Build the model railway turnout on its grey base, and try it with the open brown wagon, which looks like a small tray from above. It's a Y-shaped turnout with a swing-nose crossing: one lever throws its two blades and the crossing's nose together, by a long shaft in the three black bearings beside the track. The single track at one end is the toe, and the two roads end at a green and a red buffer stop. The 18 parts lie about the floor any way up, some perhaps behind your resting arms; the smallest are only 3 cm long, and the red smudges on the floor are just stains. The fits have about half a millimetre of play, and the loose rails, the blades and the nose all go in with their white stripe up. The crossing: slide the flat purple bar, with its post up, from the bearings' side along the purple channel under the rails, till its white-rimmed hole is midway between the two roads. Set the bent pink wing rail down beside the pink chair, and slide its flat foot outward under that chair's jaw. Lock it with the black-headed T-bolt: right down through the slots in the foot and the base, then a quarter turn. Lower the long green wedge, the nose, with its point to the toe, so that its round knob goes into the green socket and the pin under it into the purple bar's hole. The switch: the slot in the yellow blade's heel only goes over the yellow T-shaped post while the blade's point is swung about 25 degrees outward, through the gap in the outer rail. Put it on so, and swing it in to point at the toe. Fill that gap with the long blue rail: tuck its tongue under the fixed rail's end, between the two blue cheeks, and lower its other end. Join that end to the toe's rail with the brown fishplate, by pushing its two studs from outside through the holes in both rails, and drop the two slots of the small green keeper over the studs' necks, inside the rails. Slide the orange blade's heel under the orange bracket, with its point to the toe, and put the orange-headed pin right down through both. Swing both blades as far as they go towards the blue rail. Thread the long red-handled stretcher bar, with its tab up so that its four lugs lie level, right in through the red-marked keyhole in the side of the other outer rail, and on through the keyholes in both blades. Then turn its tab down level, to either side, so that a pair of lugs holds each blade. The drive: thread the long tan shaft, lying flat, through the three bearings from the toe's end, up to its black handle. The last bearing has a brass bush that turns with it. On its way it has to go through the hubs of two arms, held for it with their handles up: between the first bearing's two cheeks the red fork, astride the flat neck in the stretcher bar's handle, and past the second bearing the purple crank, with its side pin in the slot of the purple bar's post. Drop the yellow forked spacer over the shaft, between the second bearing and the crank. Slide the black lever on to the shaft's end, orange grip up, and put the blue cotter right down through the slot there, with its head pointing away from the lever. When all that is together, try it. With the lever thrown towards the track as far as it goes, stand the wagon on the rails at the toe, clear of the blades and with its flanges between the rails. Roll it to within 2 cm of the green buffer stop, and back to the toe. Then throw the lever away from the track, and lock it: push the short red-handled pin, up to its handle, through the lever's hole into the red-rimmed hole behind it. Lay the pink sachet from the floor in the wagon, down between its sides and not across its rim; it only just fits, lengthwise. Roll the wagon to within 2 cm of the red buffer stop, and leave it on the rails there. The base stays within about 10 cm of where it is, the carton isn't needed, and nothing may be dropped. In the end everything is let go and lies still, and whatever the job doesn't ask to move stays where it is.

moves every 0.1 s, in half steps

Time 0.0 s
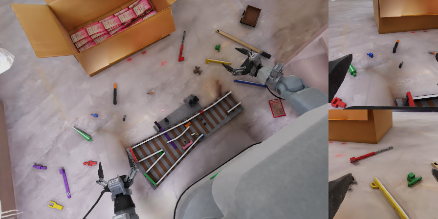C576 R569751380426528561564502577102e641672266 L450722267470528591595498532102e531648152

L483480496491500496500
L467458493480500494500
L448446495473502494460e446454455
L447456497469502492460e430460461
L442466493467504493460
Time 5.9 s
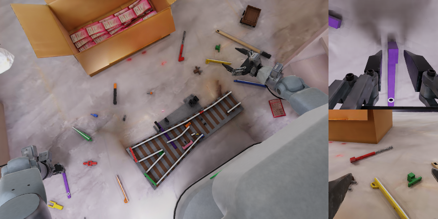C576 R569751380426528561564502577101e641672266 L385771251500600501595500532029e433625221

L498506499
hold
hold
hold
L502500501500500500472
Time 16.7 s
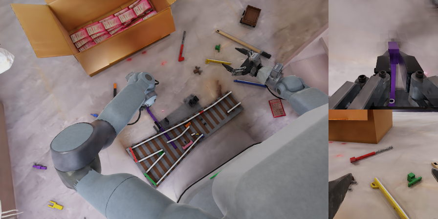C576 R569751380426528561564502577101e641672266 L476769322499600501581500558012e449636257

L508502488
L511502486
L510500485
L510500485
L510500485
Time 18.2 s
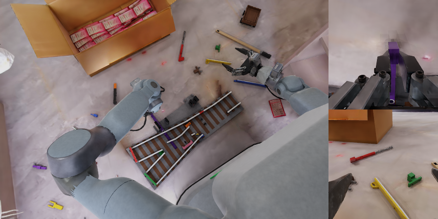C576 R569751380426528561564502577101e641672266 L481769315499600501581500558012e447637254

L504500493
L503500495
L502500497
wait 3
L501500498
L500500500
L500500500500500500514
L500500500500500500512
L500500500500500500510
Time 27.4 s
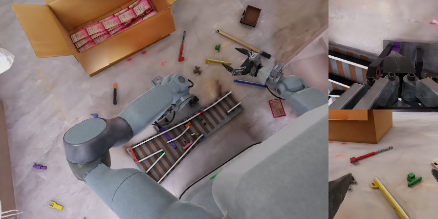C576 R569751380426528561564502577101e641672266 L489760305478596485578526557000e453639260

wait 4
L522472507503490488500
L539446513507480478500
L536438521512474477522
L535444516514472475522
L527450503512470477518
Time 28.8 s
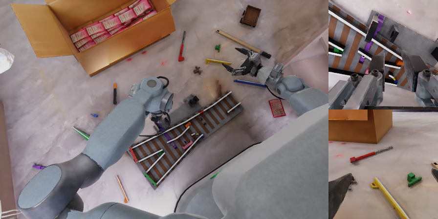C576 R569751380426528561564502577101e641672266 L495739303511599501542495591022e439634232

L476480470507478497500
L474488466504484501500
L462490459505482503500e495498423
L446492443504480505500e496494407
L474494464503488502500
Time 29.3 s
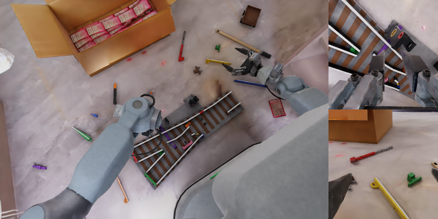C576 R569751380426528561564502577101e641672266 L485736293508599507527491596022e436632214

L472496465502490504500
L462496456503488507500
L447498442502486508500
L468498460502492504500e503488447
L470500459502494504500e507488449
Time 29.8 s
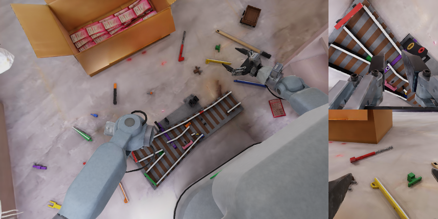C576 R569751380426528561564502577101e641672266 L476736283503599510519490598022e436626202

L463500450501492506500
L451502440499492509500
L470500462501496506500
L471502457501496506500
L463502447500494507500
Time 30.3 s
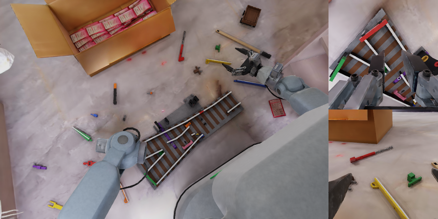C576 R569751380426528561564502577101e641672266 L467736272496599511514490599022e436619191

L453504433499494509500
L471502457499496504500
L473504454498496506500
L464504448500498507500
L456506431499498509500
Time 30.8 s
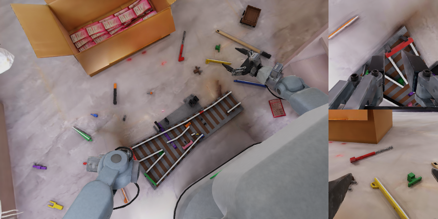C576 R569751380426528561564502577101e641672266 L457737260490599511511490599022e437610183

L470504454498498506500
L473504454498498506500
L463504447500498507500
L455506430497498508500
L471504453498498506500
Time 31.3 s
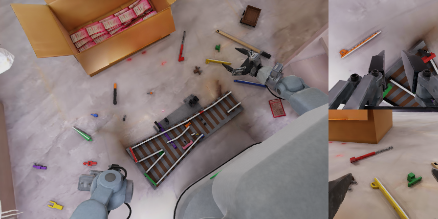C576 R569751380426528561564502577101e641672266 L449737248484598511510491599022e438602177

L467506452497498508500
L458508444499500509500
L449508428498500511500
L464506445497498508500
L466506449498500506500
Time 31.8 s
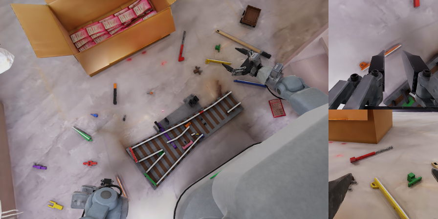C576 R569751380426528561564502577101e641672266 L441739237478597512511491599022e440595174

L458506444499502509500
L446510425495500511500
L464508448496498507500
L464506448497500508500
L456506443499502509500
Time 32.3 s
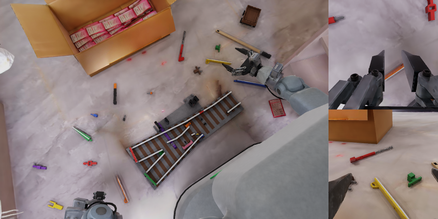C576 R569751380426528561564502577101e641672266 L433740225472595512513491599022e441590172

L449510424496502509500
L463506447497502508500
L463506447497502508500
L456508443499504509500
L446510425495504511500
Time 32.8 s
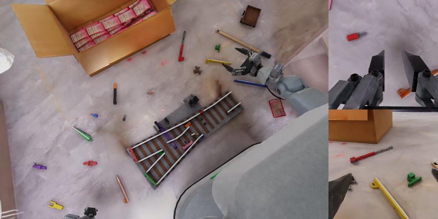C576 R569751380426528561564502577101e641672266 L424742213466593512516493598022e442587171

L462508444495504508500
L462508449497504508500e493496510
L455510444499506509500e493498510
L447512427495508511500
L461508451497506508500
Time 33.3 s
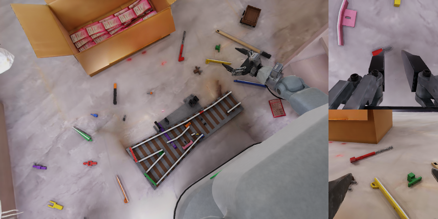C576 R569751380426528561564502577101e641672266 L415745200460591513522495598022e441587173

L462512452497506508500
L456516447496508509500
L448520433495510511500
L462512452497508508500
L462518452496508507500
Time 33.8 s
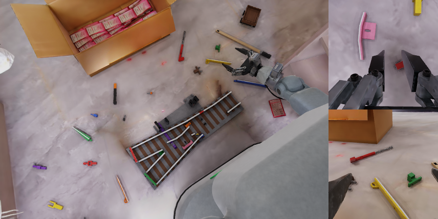C576 R569751380426528561564502577101e641672266 L406748190456588515529498596022e440591173

L455526452497510508500
L451530444497512508500
L461520453497508508500
L467522467497504505500
L476528478
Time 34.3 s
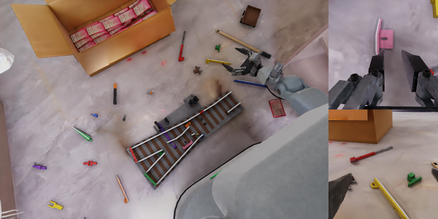C576 R569751380426528561564502577101e641672266 L398755182453587518535500594022e440599173

L477526480
L479520481
L482516484
L484514487
L486512489
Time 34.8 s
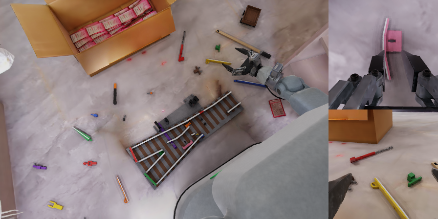C576 R569751380426528561564502577101e641672266 L395760179453587518535500594022e441605174

L486510489
L486510489
L486510489
L491506492
L493500493
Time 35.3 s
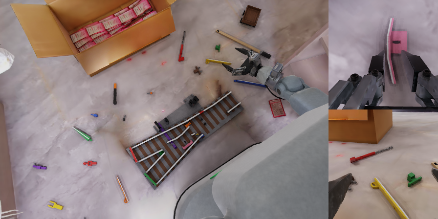C576 R569751380426528561564502577101e641672266 L393763178453587518535500594022e441608174

L496500495
L496500495
L496498495
L496498495
L496498495
L495498497
L495498497
L495498497
L495498497
L495498497
L495498497
L497498498
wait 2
L494514498
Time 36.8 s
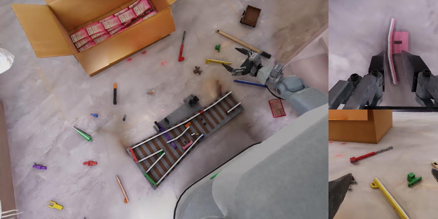C576 R569751380426528561564502577101e641672266 L393763178453586517535500594022e441608174

L491530499
L494524501
L493520500503500499500
L490520501
L493524500
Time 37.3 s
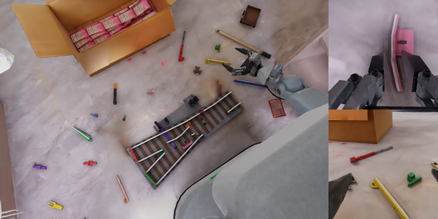C576 R569751380426528561564502577101e641672266 L391769177453587518535499594022e442615175

L494514501
L494510501
L493512503
L497512505
L494512506
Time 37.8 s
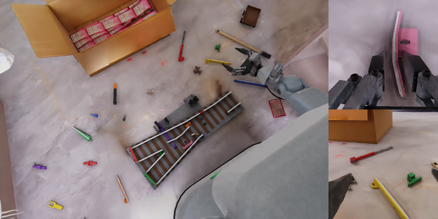C576 R569751380426528561564502577101e641672266 L391772177453587518535500594022e443618175

L494512506
L494512506
L497506505
L499504504
L504504505
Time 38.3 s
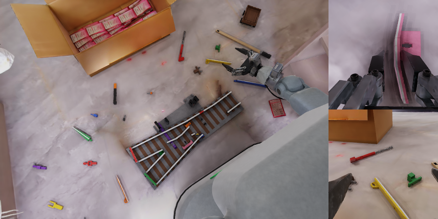C576 R569751380426528561564502577101e641672266 L389773177453586518535500594022e444620176

L504504505
L504504505502500501478
L504504505502500501478
L503504502501500498487
hold
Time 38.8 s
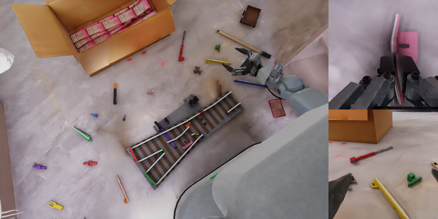C576 R569751380426528561564502577101e641672266 L389773178453586519536499593006e444620175

hold
L502502501500500500495
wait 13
L523466508500508500495
L545430515500518500495
L560428525499528497495
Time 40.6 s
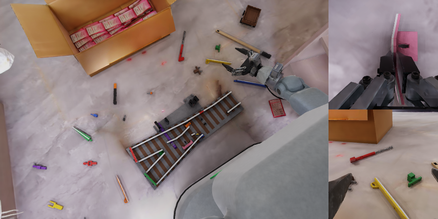C576 R569751380426528561564502577101e641672266 L393765180454586523544500590006e442612174

L570446536499536497495
L572462544502534497495
L564466541501528498495
L554472538501524498495
L554476542501522498495
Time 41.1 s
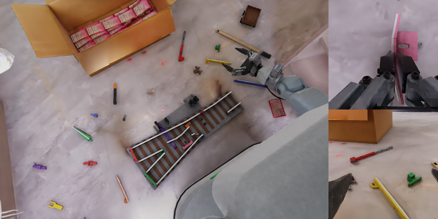C576 R569751380426528561564502577101e641672266 L408756189462586534567500574006e440601173

L554478545501522498495
L560478551503524499495
L540484533503514499495
L540486531501512498495
L548484541500520500495
